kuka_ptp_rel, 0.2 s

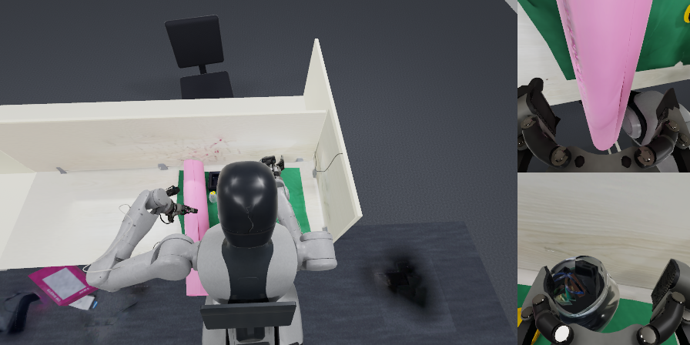R joints -77 -89 75 -92 -99 9 14, 577 -135 175, 99 7 -13, 9 -98 15, 120. L joints 105 -24 -102 -121 2 27 -78, 272 318 156, 4 -33 -94, 11 -94 33, 121. Camera -178 -27 1397, 48 -2 -88, -5 -100 0

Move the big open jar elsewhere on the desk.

R: PTP_REL {A1 0.19, A2 0.47, A3 0.46, A4 0.01, A5 0.43, A6 -0.54, A7 0.05}
R: GRIP(120.5)
